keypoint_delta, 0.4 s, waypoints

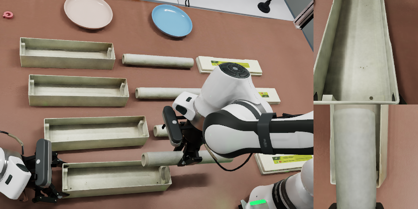R 328 768 337, 1 98 -20, -18 20 96, 42. L 14 867 264, 75 64 12, 16 0 -99, 81. Camera 892, 27 80 53, 95 -32 0

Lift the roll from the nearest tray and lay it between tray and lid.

R588506511501508536515493459 L500500501493500537508500457
